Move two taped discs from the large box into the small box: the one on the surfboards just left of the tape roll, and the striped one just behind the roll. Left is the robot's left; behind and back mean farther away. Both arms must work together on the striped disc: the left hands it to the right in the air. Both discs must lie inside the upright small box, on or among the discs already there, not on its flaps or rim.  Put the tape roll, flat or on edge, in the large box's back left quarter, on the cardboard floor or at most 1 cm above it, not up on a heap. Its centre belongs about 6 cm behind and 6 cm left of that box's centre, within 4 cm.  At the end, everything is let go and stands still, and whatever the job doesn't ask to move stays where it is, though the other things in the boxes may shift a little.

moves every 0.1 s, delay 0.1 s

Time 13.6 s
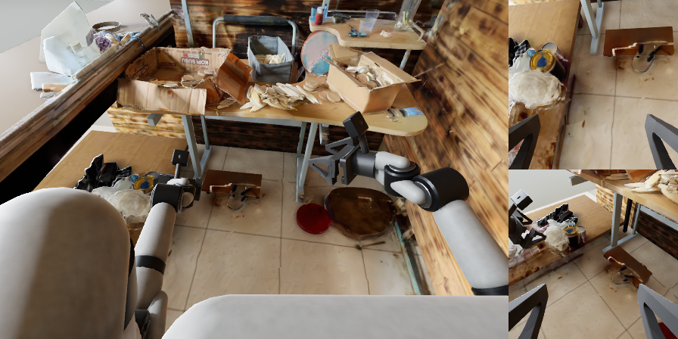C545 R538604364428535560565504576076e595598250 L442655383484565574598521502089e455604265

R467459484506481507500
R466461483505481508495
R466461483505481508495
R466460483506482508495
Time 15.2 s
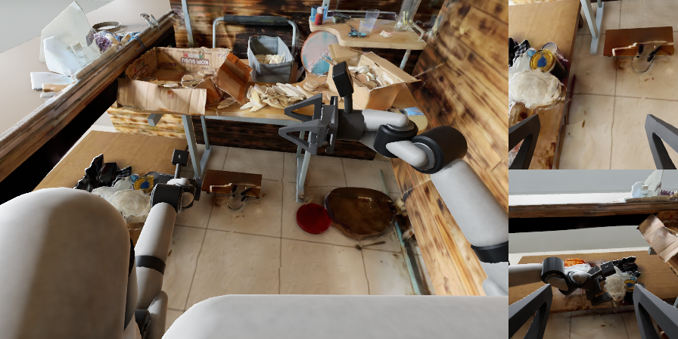C545 R514572352403510522522500597069e598591263 L442655382484565574598521502089e455603265

hold
L501496503501502501500e498498501
L506484512502506502500e491494505
L512468523504513505500e482488510
L520448533507520507500e473479516
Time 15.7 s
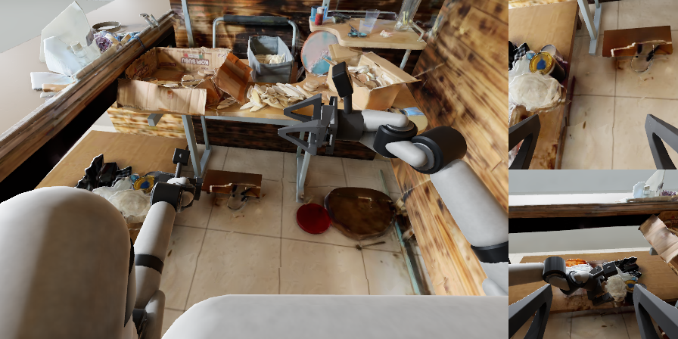C545 R513572352403510522522500598069e598591263 L443653384487565575597523497089e452602266

L525436535508525510500e465471519
L527433530507528513500e459462521
L528434521504531516500e456452521
L522439510501531519500e455442518
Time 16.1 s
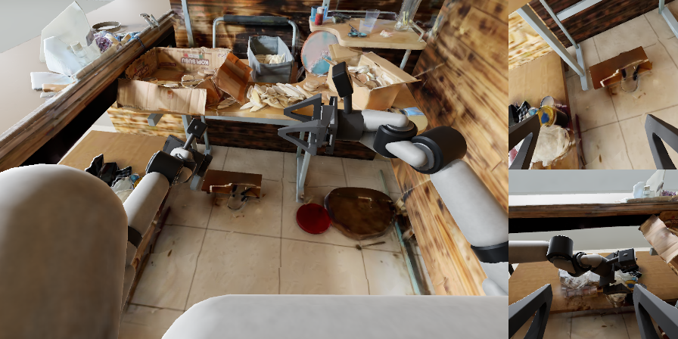C545 R513572352403510522522500598069e598591263 L455630396508558581586538465089e439589273

L512447497497530521500e455433513
L498457483493528523500e458425506
L480465471489524524500e462419497
L462470460486519525500e468416487
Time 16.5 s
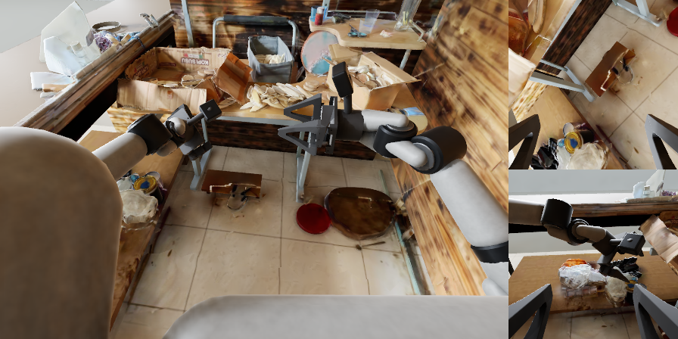C545 R513572352403510522522500598069e598591263 L461613392523569569550552431089e423564277

L446472451484513524500e475416477
L436472444482508521500e482420467
L430471438482502519500e489426460
L431469434483498516500e496434454
